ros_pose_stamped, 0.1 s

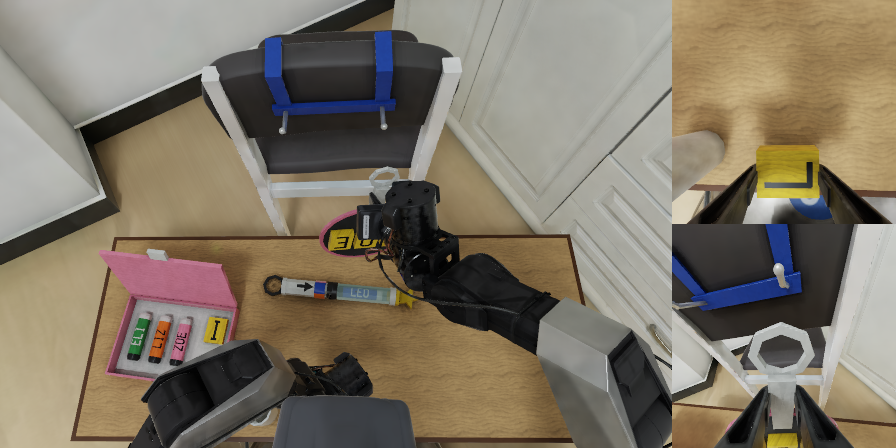R 491 -52 636, 80 22 -55, 16 -97 -16, 22. L 190 54 346, 1 0 -100, 5 -100 0, 52. Camera 160 -1 1276, 41 3 -91, 2 -100 -2
right_pose: {position: {x: 0.4913, y: -0.0521, z: 0.6361}, orientation: {x: -0.881, y: -0.032, z: -0.460, w: 0.108}}
right_gripper: {position: 0.0220}
left_pose: {position: {x: 0.1898, y: 0.0536, z: 0.3456}, orientation: {x: 1.000, y: 0.026, z: 0.003, w: 0.001}}
left_gripper: {position: 0.0517}

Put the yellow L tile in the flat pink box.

right_pose: {position: {x: 0.4988, y: -0.0545, z: 0.6543}, orientation: {x: -0.868, y: -0.051, z: -0.487, w: 0.081}}
right_gripper: {position: 0.0088}
left_pose: {position: {x: 0.1899, y: 0.0536, z: 0.3458}, orientation: {x: 1.000, y: 0.026, z: 0.003, w: 0.001}}
left_gripper: {position: 0.0359}
